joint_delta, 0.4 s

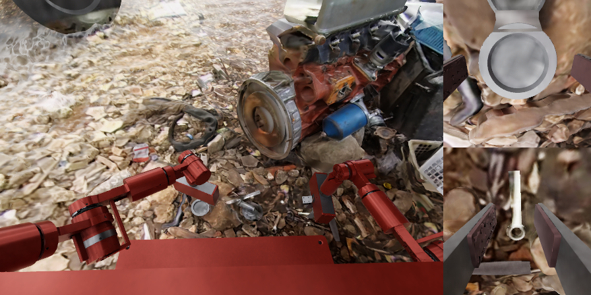R joints 128 -74 -115 -52 27 84 -73, 438 -354 40, -1 0 -100, 99 -14 -1, 35. L joints -123 -111 150 -37 -23 72 -28, 463 90 81, -3 -4 -100, -43 -90 5, 93. Torso joints 108. Base. Camera 114 -1 883, 62 0 -78, -2 -100 -2

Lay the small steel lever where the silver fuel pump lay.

R500500500500500500500499 L492541503328485636460501 B500500500
